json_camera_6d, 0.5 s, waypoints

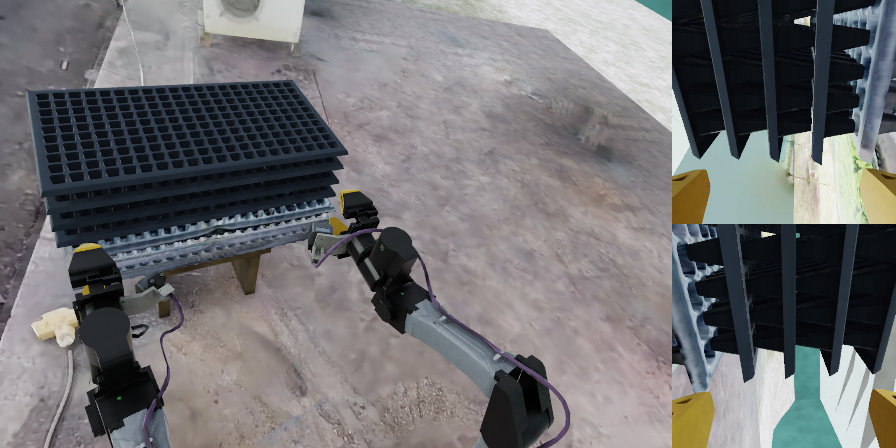R 6 -31 907, -44 -73 52, 25 -66 -71, 74. L -385 64 699, -43 -76 49, -28 63 73, 73. Camera 978, 22 -70 -68
{"right": {"position": [0.006, -0.031, 0.907], "rotation": [-0.863, 0.176, -0.473, 0.255, -0.657, -0.709], "gripper": 0.074}, "left": {"position": [-0.385, 0.064, 0.699], "rotation": [0.855, -0.178, 0.486, -0.283, 0.627, 0.726], "gripper": 0.073}}

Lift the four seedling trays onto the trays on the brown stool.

{"right": {"position": [-0.002, -0.009, 0.916], "rotation": [-0.865, 0.190, -0.465, 0.205, -0.712, -0.671], "gripper": 0.074}, "left": {"position": [-0.385, 0.074, 0.705], "rotation": [0.860, -0.188, 0.474, -0.251, 0.653, 0.715], "gripper": 0.074}}
